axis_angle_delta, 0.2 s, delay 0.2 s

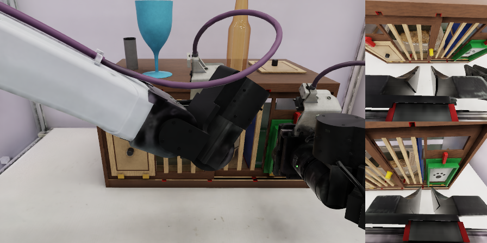R 314 -197 156, 100 1 -9, 1 -100 0, 28. L 296 -25 190, 96 -1 -26, 0 -100 3, 34. Camera -145 6 425, 92 2 -40, 2 -100 0

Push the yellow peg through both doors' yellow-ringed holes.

right position: 0.0 0.0 0.0; rotation: -0.58 0.71 -0.40 0.2; gripper: 2.8
left position: -1.3 1.9 0.1; rotation: 0.83 -0.03 0.56 2.6; gripper: 3.4
